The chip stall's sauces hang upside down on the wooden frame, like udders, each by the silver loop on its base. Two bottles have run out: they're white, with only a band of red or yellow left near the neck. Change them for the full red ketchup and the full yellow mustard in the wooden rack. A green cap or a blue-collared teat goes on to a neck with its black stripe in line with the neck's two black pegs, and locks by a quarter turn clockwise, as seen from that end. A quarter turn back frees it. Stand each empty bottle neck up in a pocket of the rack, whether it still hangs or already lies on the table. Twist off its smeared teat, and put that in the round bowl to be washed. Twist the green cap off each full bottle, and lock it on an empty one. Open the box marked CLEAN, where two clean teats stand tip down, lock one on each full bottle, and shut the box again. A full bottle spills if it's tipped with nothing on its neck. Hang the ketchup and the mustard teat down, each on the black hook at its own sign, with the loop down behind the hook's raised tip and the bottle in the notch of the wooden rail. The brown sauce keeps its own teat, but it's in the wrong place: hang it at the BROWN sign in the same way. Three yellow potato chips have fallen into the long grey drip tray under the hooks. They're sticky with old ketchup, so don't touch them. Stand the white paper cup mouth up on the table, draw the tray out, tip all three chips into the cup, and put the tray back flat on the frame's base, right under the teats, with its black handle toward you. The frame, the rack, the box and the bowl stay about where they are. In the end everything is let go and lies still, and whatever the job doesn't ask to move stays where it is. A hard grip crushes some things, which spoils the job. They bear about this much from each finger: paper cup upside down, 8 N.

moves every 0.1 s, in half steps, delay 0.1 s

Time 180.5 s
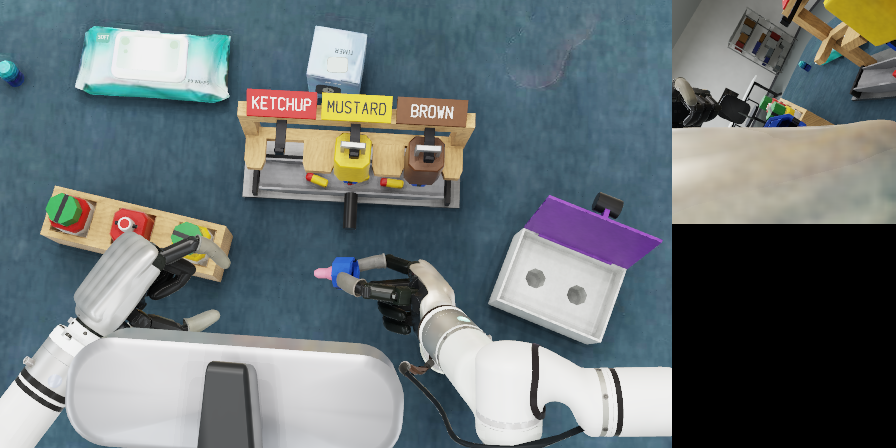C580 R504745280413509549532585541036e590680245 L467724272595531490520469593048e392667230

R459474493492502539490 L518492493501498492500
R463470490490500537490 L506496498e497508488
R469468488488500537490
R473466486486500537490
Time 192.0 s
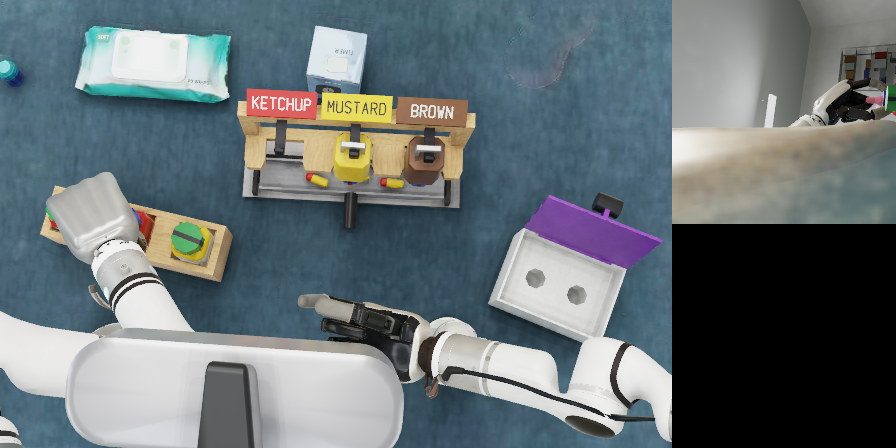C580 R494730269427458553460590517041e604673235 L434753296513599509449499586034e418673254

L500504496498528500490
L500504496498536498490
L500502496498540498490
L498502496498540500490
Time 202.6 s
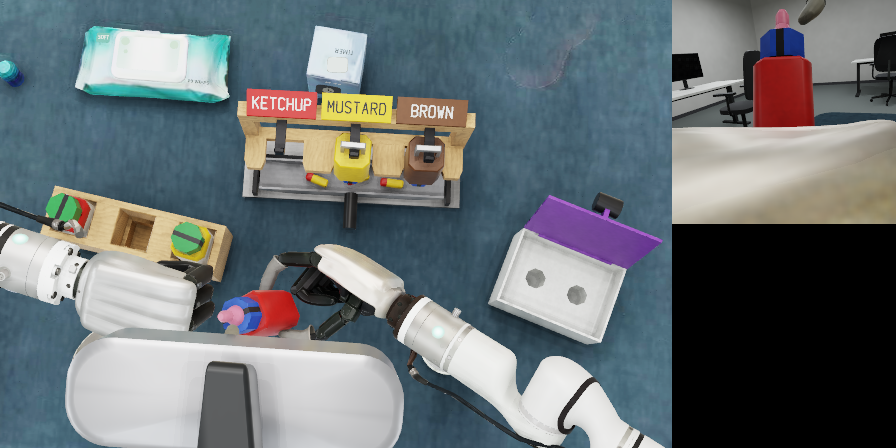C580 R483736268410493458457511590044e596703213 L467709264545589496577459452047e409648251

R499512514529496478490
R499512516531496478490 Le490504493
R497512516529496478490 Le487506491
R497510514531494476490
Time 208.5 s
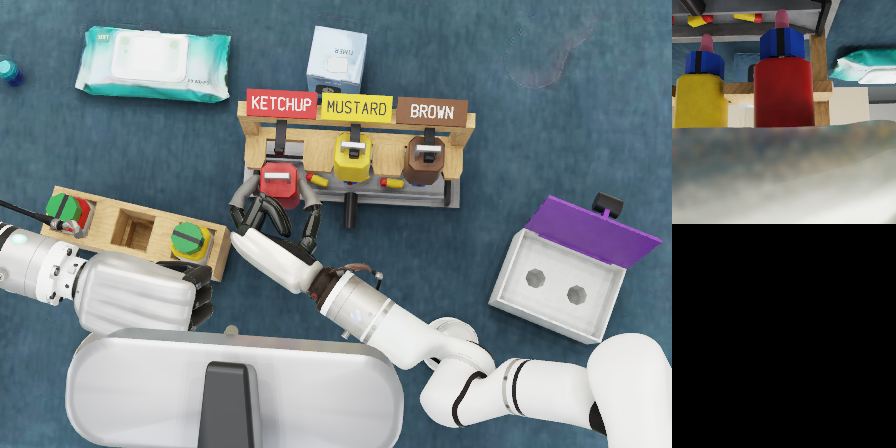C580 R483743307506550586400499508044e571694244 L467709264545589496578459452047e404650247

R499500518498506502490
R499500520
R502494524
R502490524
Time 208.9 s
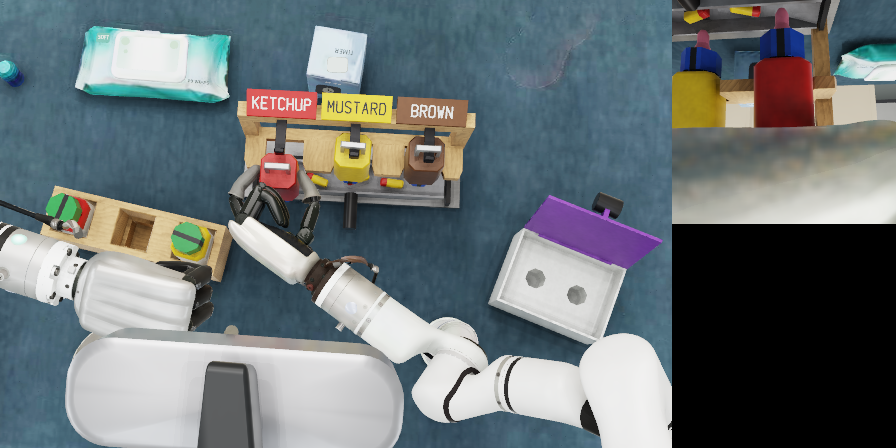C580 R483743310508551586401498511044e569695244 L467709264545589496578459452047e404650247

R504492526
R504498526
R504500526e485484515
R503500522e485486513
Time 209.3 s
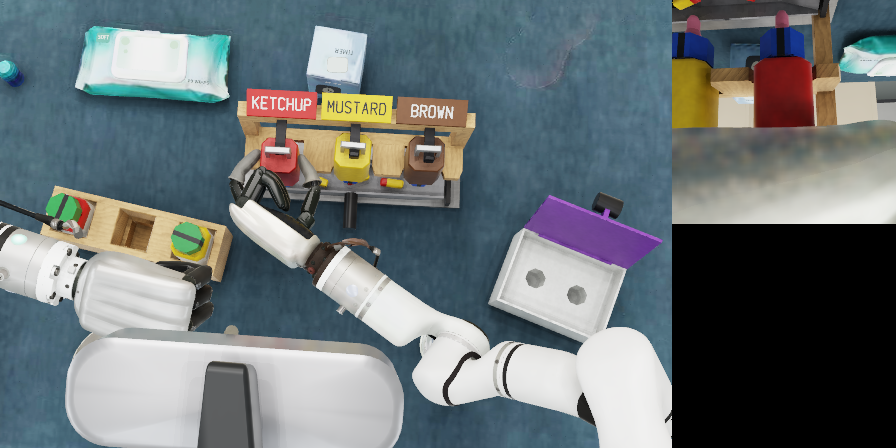C580 R483742315508551586401498511044e568693246 L467709264545589496578459452047e404650247

R503498516
R503504508
R500510502
R500516500
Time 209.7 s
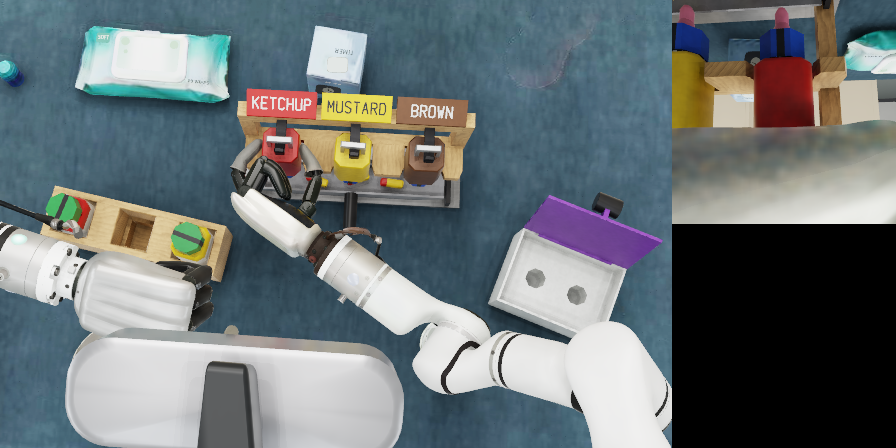C580 R483742317509550586401498511044e565692247 L467709264545589496578459452047e404650247

R500514500
R500508500
hold
hold
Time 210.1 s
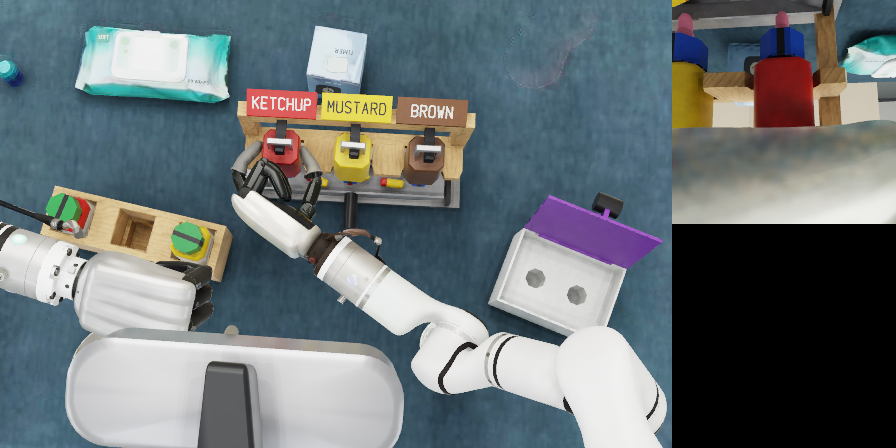C580 R483744317509550586401498511044e564693246 L467709264545589496578459452047e404650247

hold
hold
hold
hold
hold
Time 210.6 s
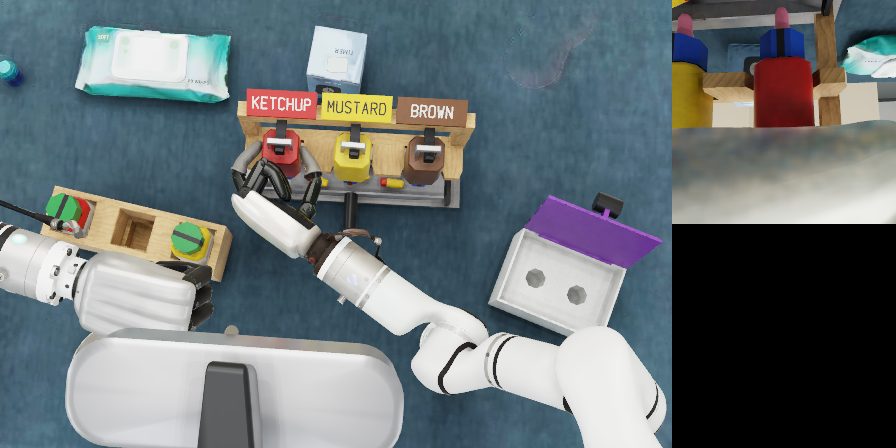C580 R483744317508550586401498511044e564693246 L467709264545589496578459452047e404650247

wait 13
R500502500500500498526
R500502500500500498526
R500502500498500500518
R502490504502502502506
R502490504
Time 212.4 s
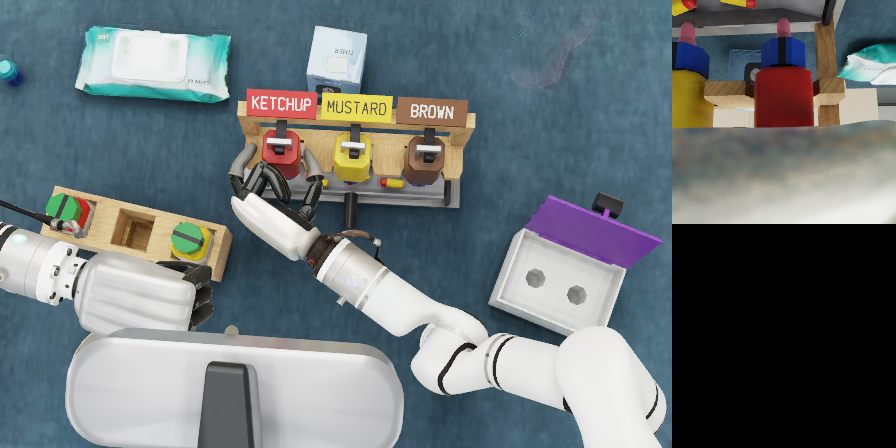C580 R483746317509551586401499511057e564693246 L467709264545589496578459452048e404650247

R502494504
R502496504
R501498478
R499498454
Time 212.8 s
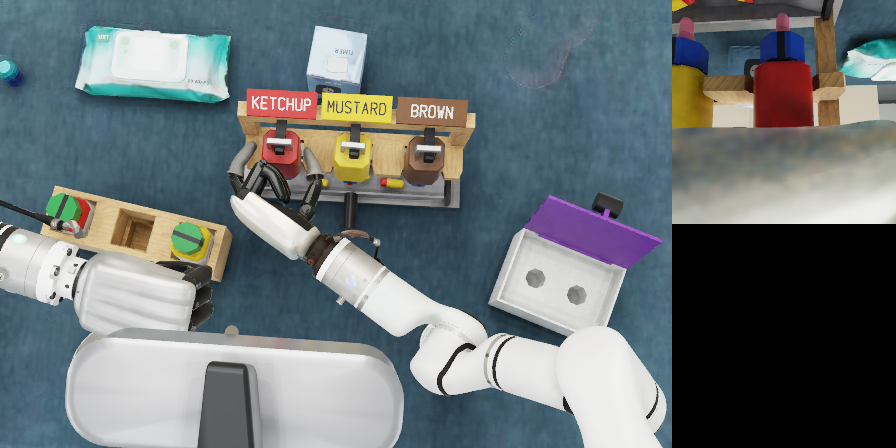C580 R483745316509550586401499511058e565693246 L467709264545589496578459452048e404650247

R514500441490498503500
R537498444482498503500
R547498451482498501500
R553498459480496501500
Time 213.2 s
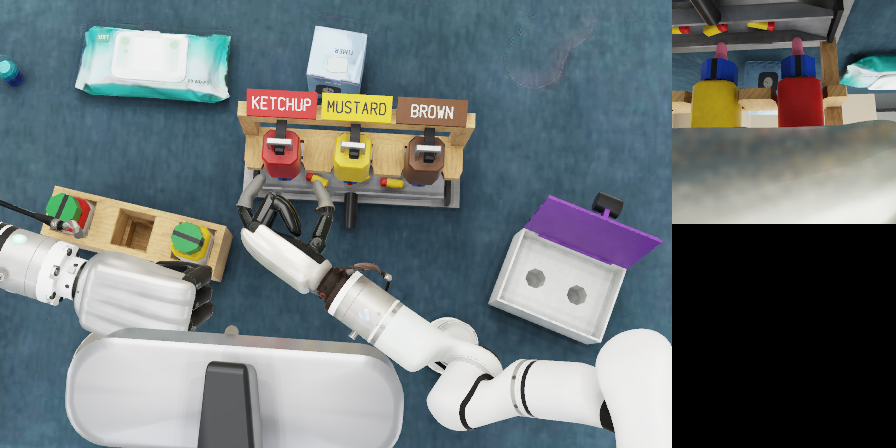C580 R487744305507556582401498510058e574691245 L467709264545589496578459452048e404650247

R562498468478496501500
R570496473476498500500
R545498481484498499500
R545496485484498499500
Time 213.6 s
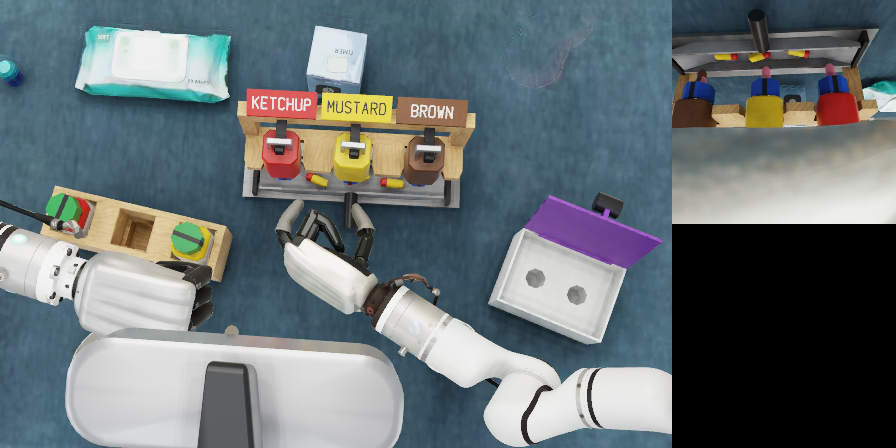C580 R499743299505568573400498509058e588682245 L467709264545589496578459452048e404650247

R557494476478496501500
R571490477478498501500
R547494485488498499500
R546492493488500499495e522450499
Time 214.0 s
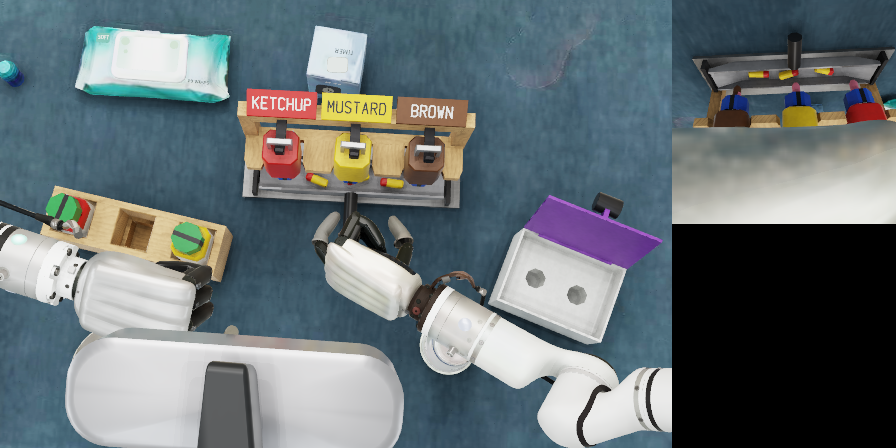C580 R510741295502579562400497508058e596671244 L467709264545589496578459452048e404650247

R560488492478502503495
R572482497478502503500
R546488499490500499500
R543484507492502501500
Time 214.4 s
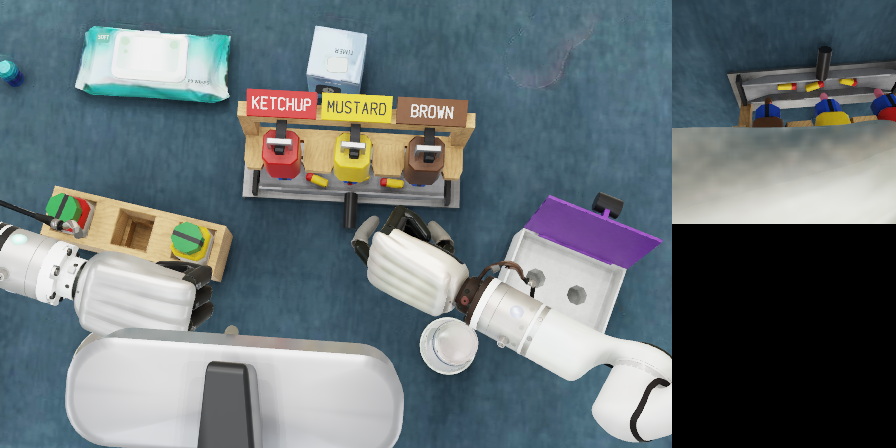C580 R521739293501587549401495510058e601660242 L467709264545589496578459452048e404650247

R553480511482506505500
R572474522482508503500
R547484513490504501500
R545484519492504501492
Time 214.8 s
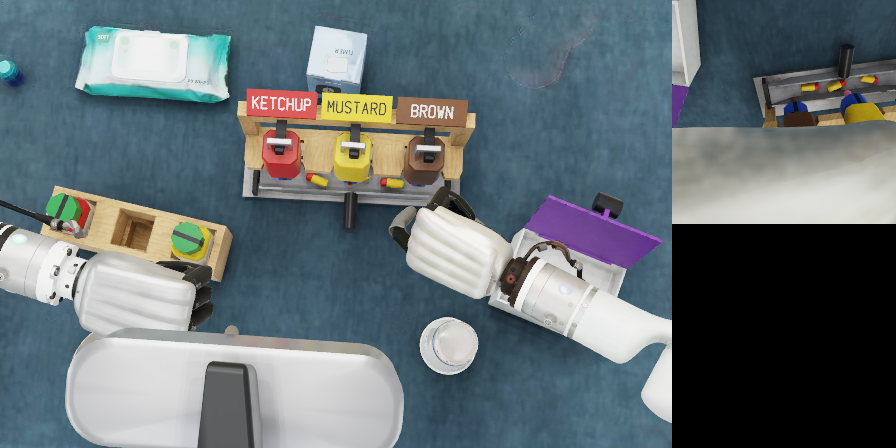C580 R532735296499593538402493516058e603649240 L467709264545589496578459452048e404650247

R553482521482508505492
R568474532484510503500
R543484517492506501500
R545490515490506499500
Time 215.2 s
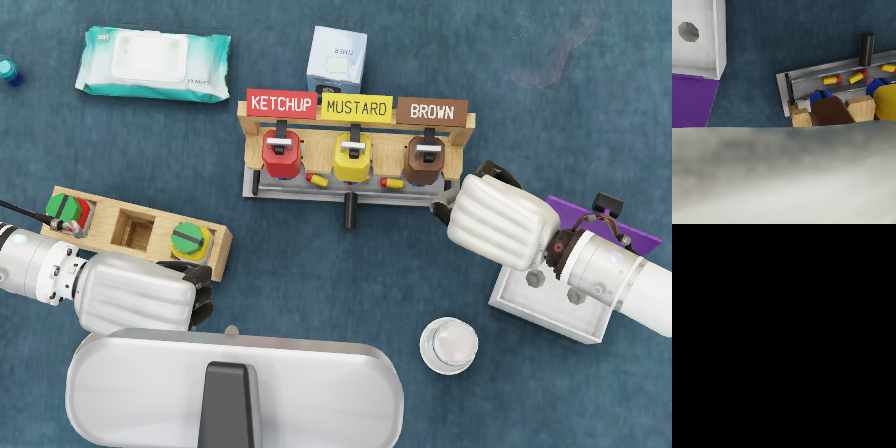C580 R542731300497596527403491523051e603642239 L467709264545589496578459452048e404650247

R559494512480510501500
R574490521482510499500
R571500510480510497500
R572508505480508495500
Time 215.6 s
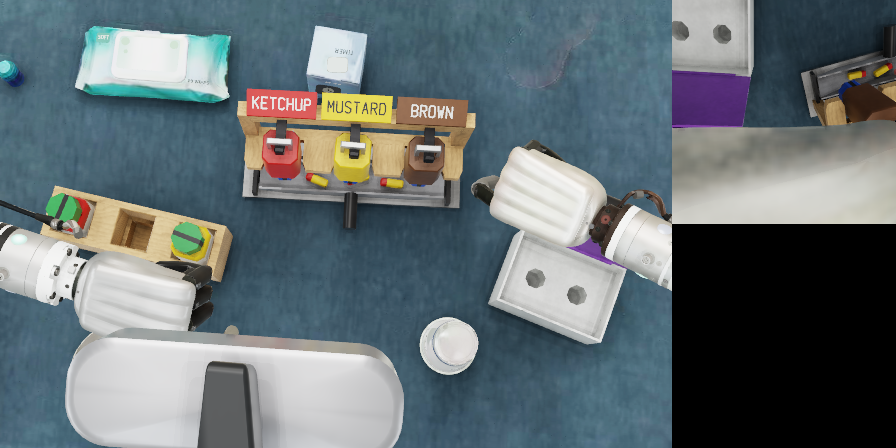C580 R554730302497599512405493531051e602638239 L467709264545589496578459452048e404650247

R568510504480508495500
R566514502480508493500
R566518496477506491500
R566520494477506491500
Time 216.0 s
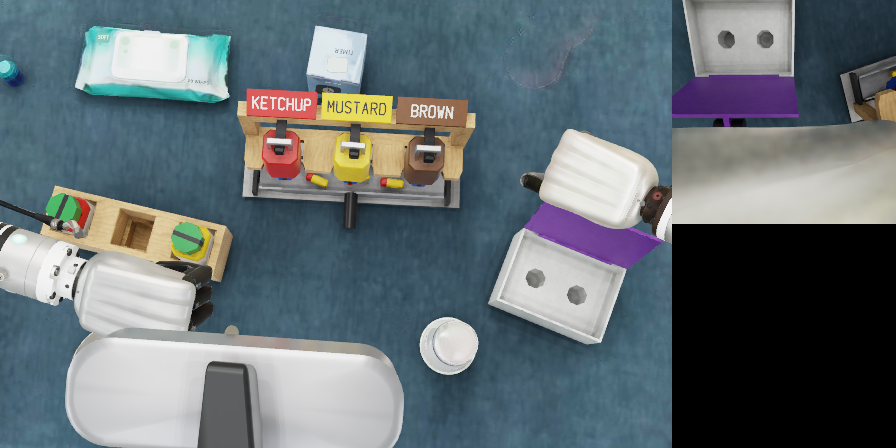C580 R569732302500600495408502539051e600637240 L467709264545589496578459452048e404650247

R552526495482504493500
R540530495488504495500
R530528494490502497500
R526522494490502499500
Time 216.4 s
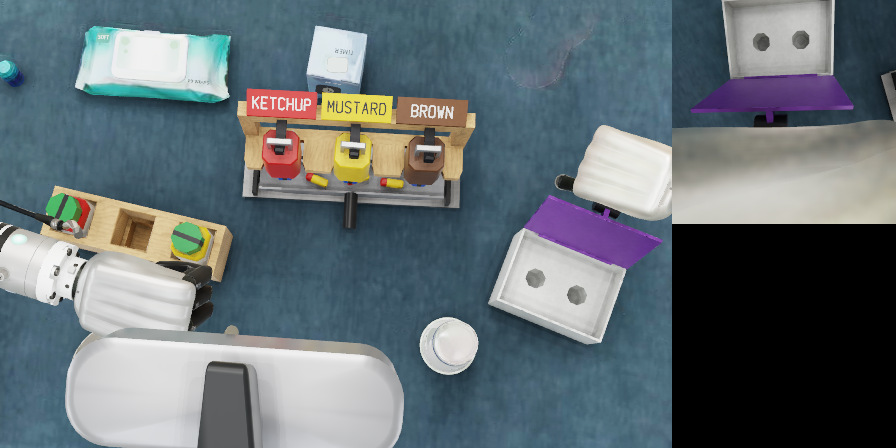C580 R579737302503599483410510542051e599640242 L467709264545589496578459452048e404650247

R518516497494502498500
R508518497
R502520498
R502520498
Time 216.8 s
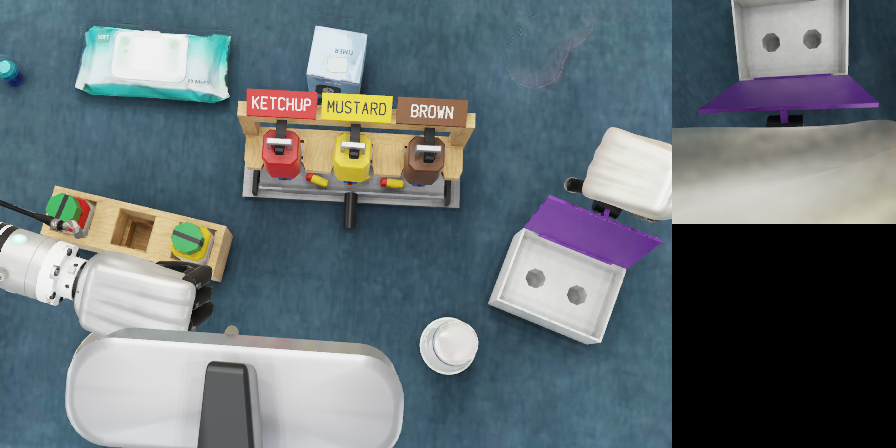C580 R582740301503598479410512543051e599644243 L467709264545589496578459452048e404650247

R502516500
R500516500
R500516500
R500512500
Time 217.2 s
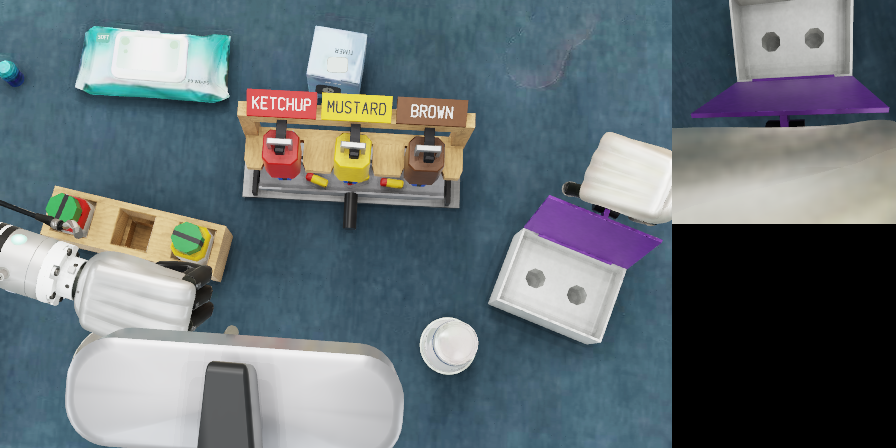C580 R582743301503598479410512543051e599646243 L467709264545589496578459452048e404650247

R500506502500500500460
R500502502500500500460
R500502500500500500475
R500502500500500500475
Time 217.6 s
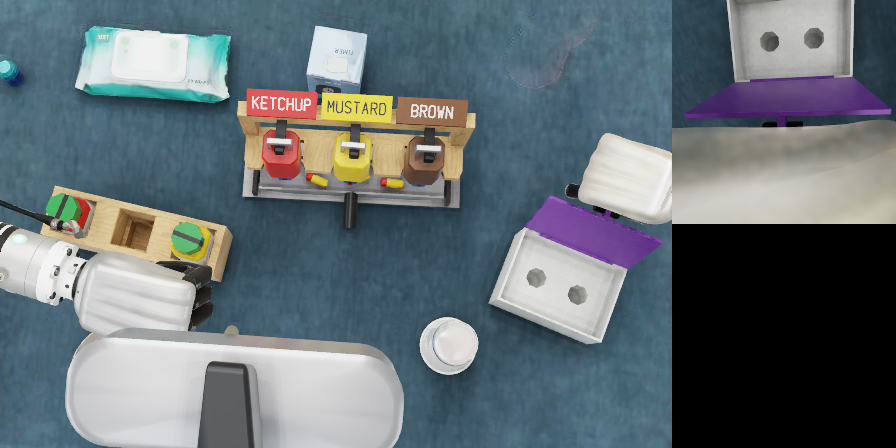C580 R582744301503598479410512543030e600647244 L467709264545589496578459452048e404650247

R500502500500500500475
hold
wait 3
R493494482
R486488465
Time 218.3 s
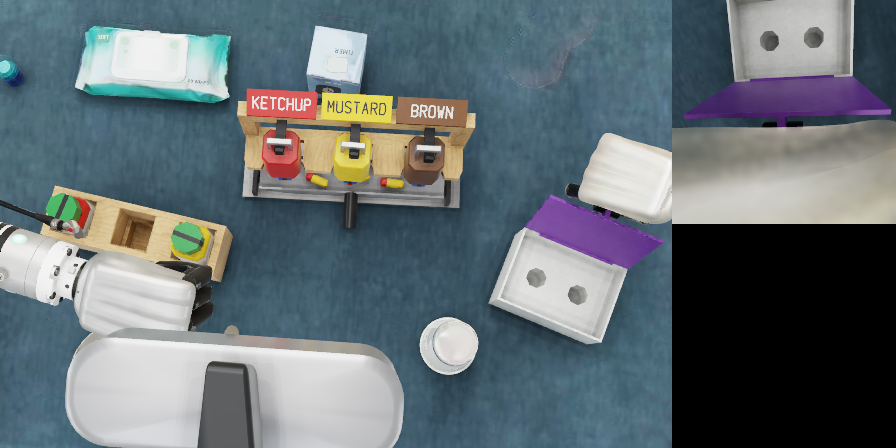C580 R582744301503598480410512543030e600646243 L467709264545589496578459452048e404650247

R476490445
R472494434
R479498451
R481510451
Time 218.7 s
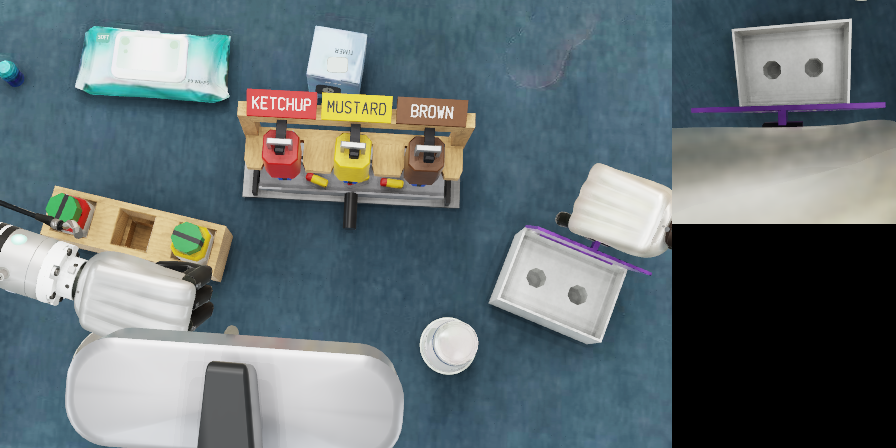C580 R578742291503598480410512543030e601638239 L467709264545589496578459452048e404650247

R476516443
R481516453
R485524461
R483532459
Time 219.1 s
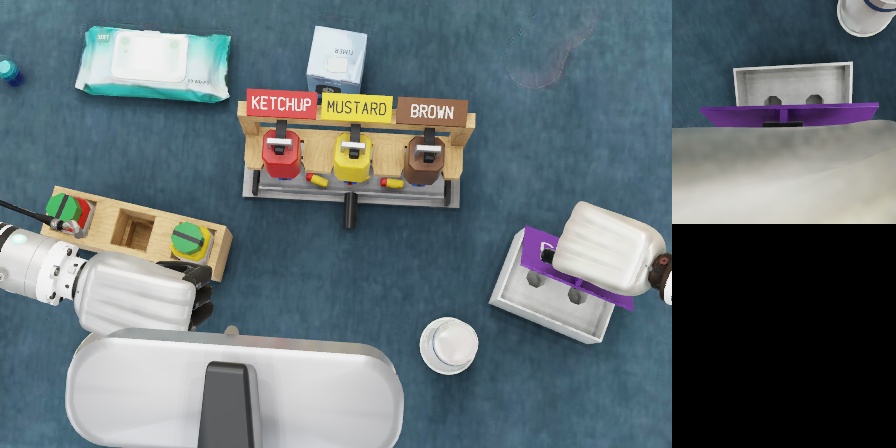C580 R574745281503598479410512542030e603636237 L467709264545589496578459452048e404650247

R486528467
R490528477
R493532478
R493532480
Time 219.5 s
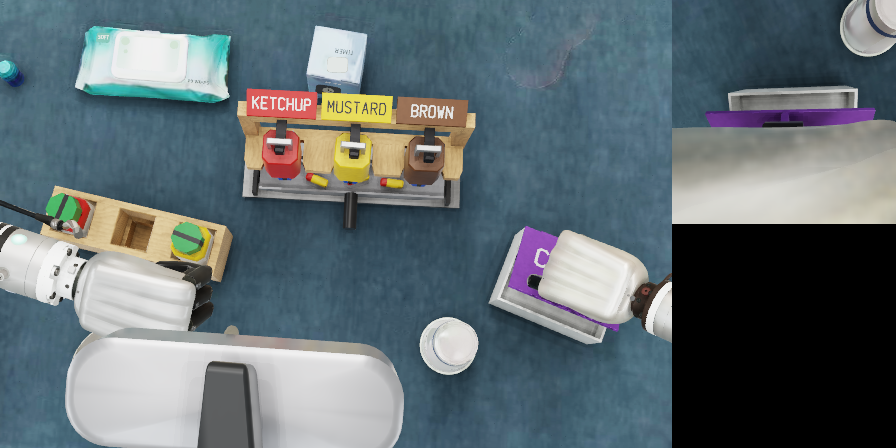C580 R571751274503598479410512542030e606639235 L467709264545589496578459452048e404650247

R495524484
R497512492
R500512494
R500516494
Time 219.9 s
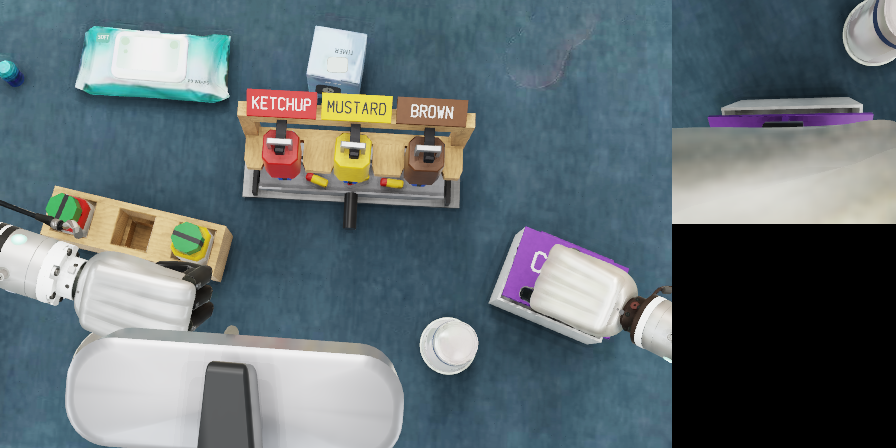C580 R570755272503598479410512543030e607643235 L467709264545589496578459452048e404650247

R498518494
R500514494
R500514496
R500514496
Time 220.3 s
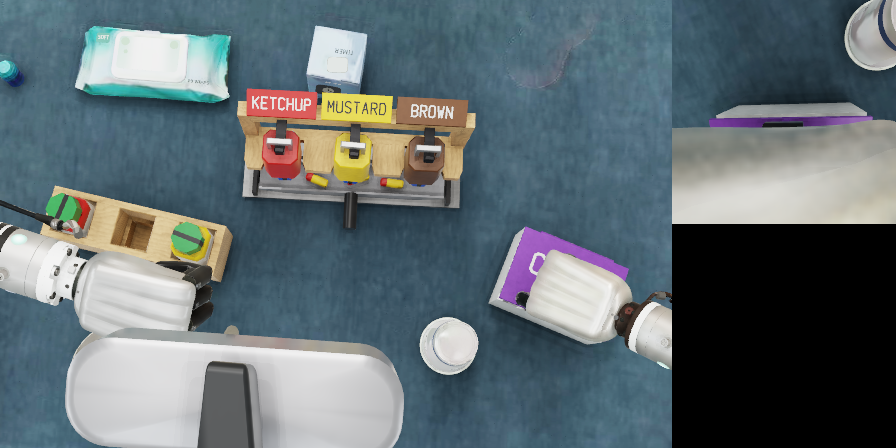C580 R569758271503598479410512543030e608646235 L467709264545589496578459452048e404650247

R500512496
R500506498500500498520
R502502498500500498520
R502502498500500500515
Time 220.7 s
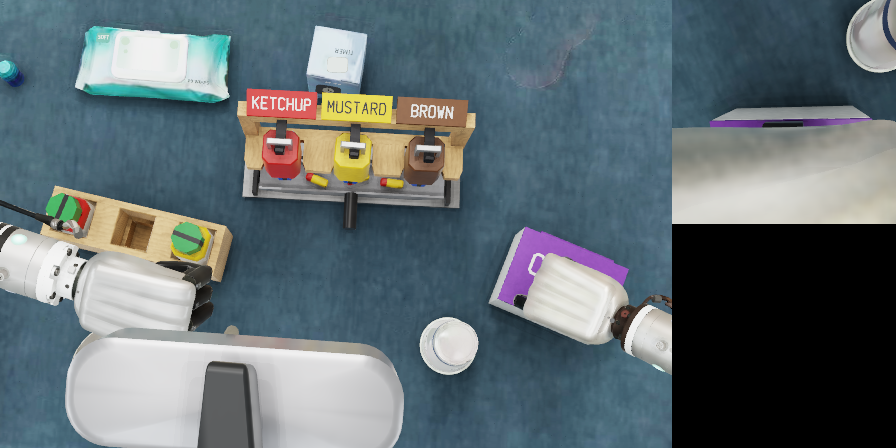C580 R569760270503598479410512543033e608648235 L467709264545589496578459452048e404650247

R502500502500500500505
hold
hold
hold
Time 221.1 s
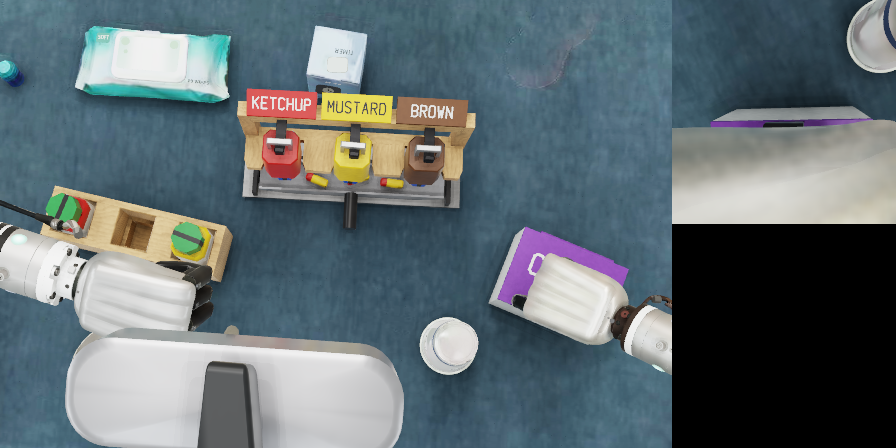C580 R569760270503598479410512543038e608647235 L467709264545589496578459452048e404650247

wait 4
R500484500 L518514495506500500508
R500470500 L534528492512498499508
R500468500 L543540487516496501511
R500472500 L547544487518496501509
R498472500 L549546487518496501506
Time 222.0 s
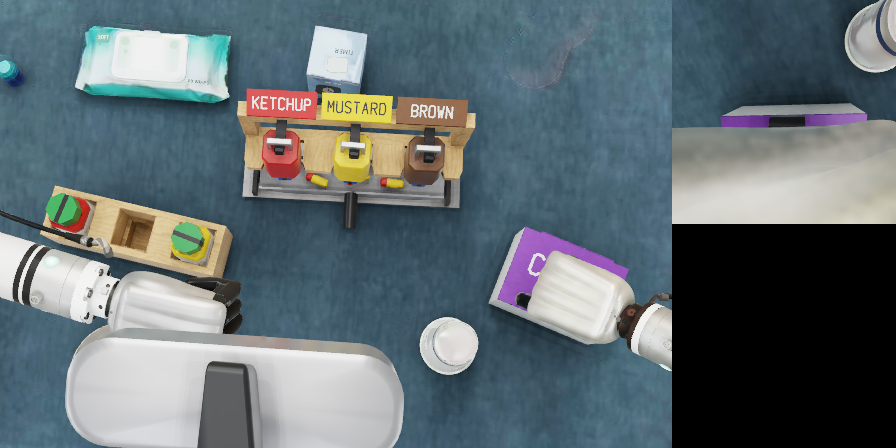C580 R569755270504598479411513543038e607643235 L475715262546589506578463449056e403650247

R498482500 L532528492510498501500
R500494500 L531528490510498501509
L545538489518496499509
L553546483518496499506
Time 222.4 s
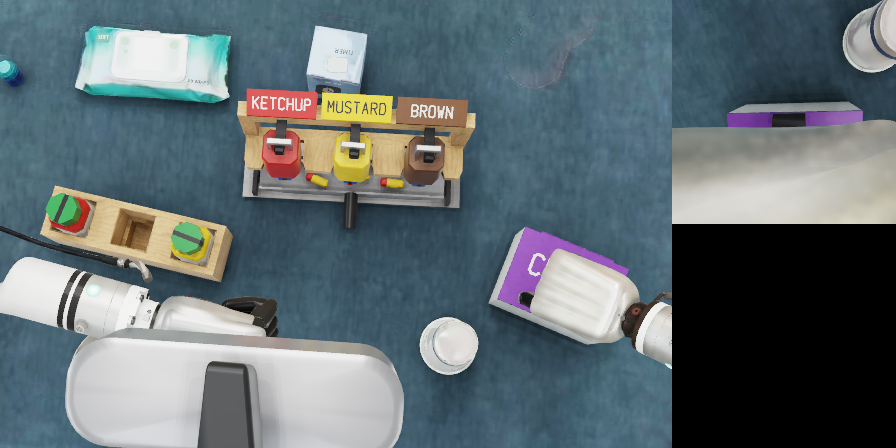C580 R569752270504598479411513543038e607640234 L483722260546587517579469447061e403652246

L531530490510498501500
L531528490510498501509
L546538491518496499509
L555546484518496499505
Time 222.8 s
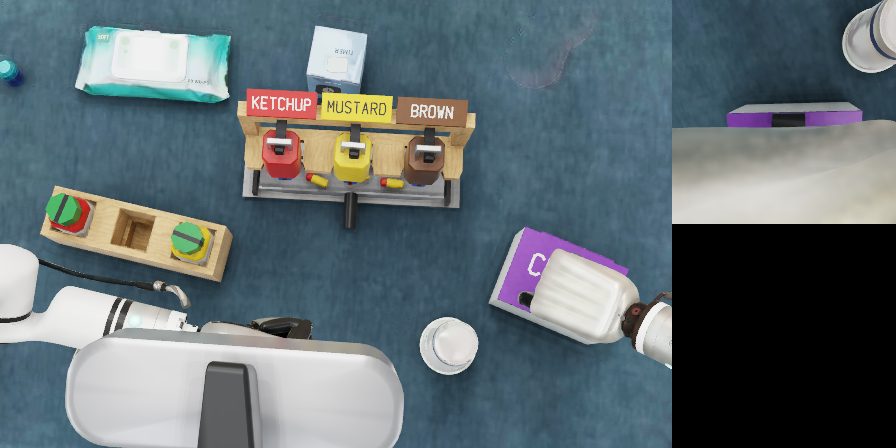C580 R569752270504598479411513543038e607640234 L492729258545585528580475445067e403657246

L533530490510498501500
L533528488510498499509
L545538489518496499509
L555544480518496499506
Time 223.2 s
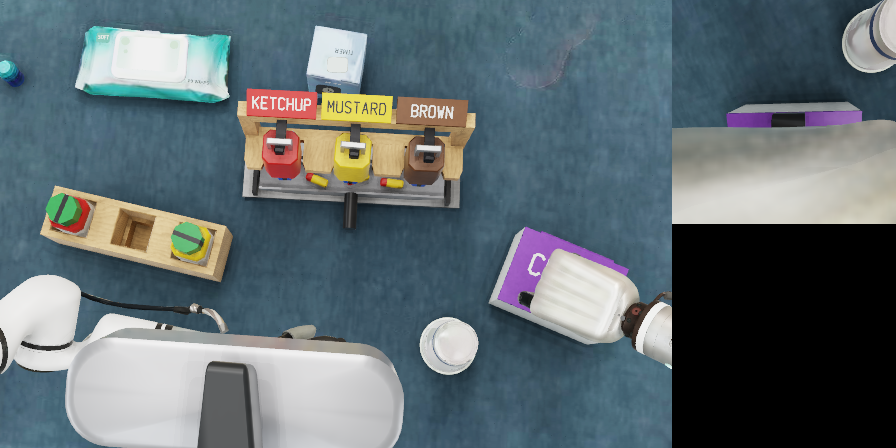C580 R569752270504598479410513543038e607640234 L500737256545581539581481444072e404665246

L533528490512498499500
L533528488510498499505
L545538489518496501505
L553546483518496501500
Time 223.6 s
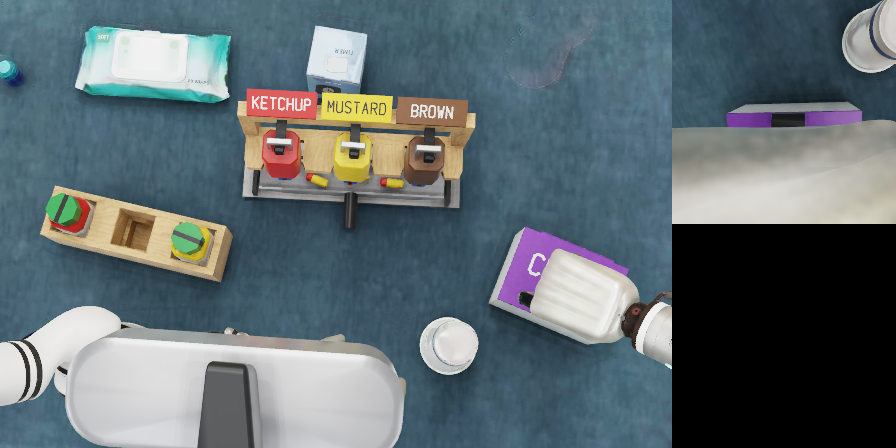C580 R569752270504598479410513543038e607640234 L509744253544575549582488444074e406675244

L533528490510498499500
L534528492510498499500
L540534493516496499500
L541532485512496499500
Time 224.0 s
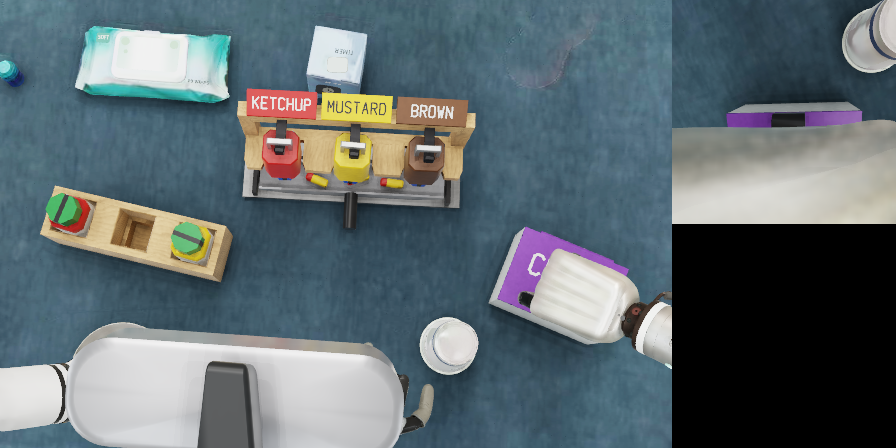C580 R569752270504598479410513543038e607640234 L518751251544569558583494445075e409686241

L531526490510498499500
L522518495508498499500e520522497
L518516497506498500500
L516516495504498500500
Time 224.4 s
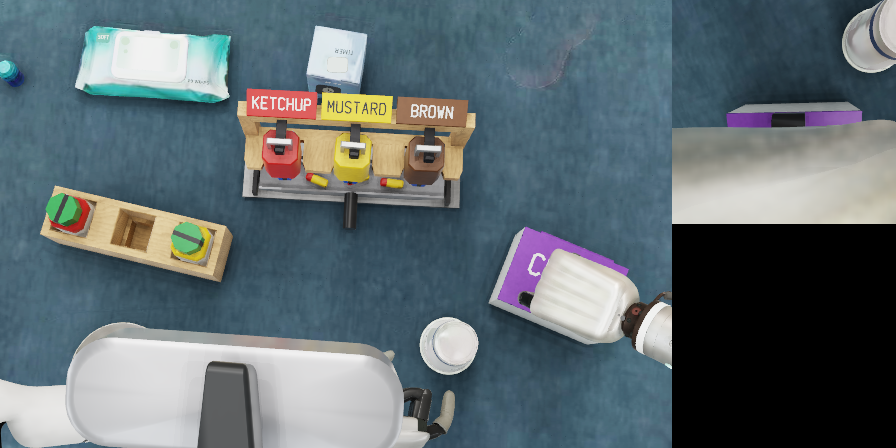C580 R569752270504598479410513543038e607640234 L524756249543564564584497446075e413694238

L514512495
L512512495504500502500
L512510497
L510510497504500500500
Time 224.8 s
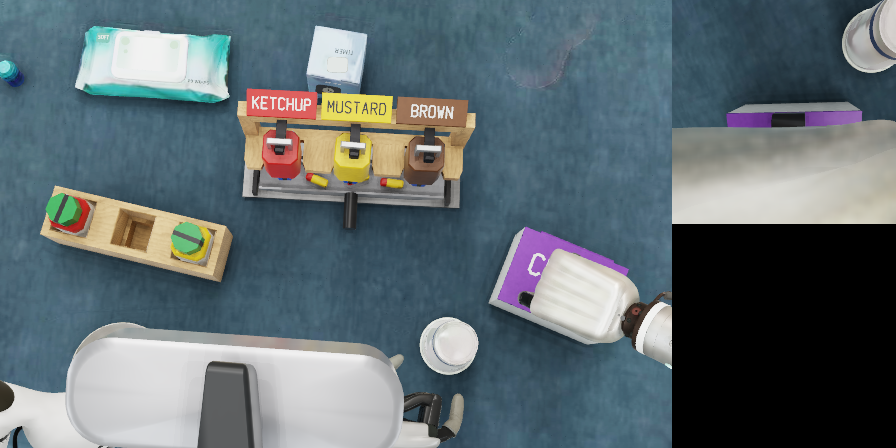C580 R569752270504598479410513543038e607640234 L526758248542563566584499446075e416697237

L510508497506498500500
L508506497
L506502498
L502502502
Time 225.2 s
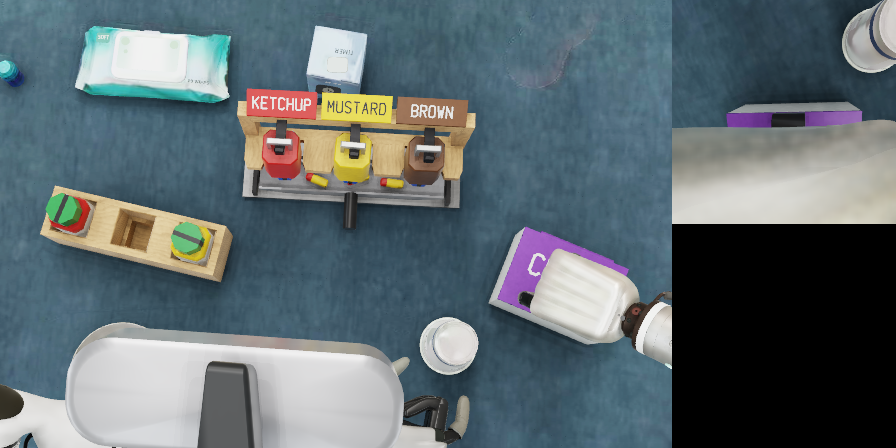C580 R569752270504598479410513543038e607640234 L528760248542561567585501447075e417699235

hold
hold
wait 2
L509502513
L518508529
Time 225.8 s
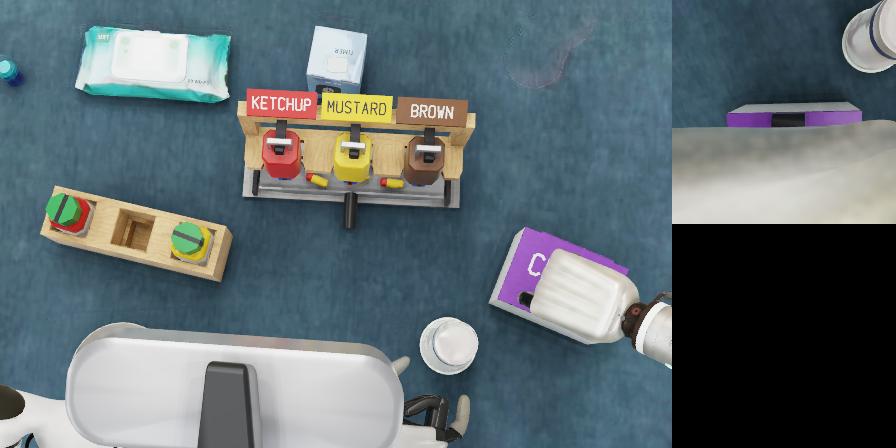C580 R569752270504598479410513543039e607640234 L529760248542561568585501447075e418700236

L529510542
L533512548
L531508542
L526506532
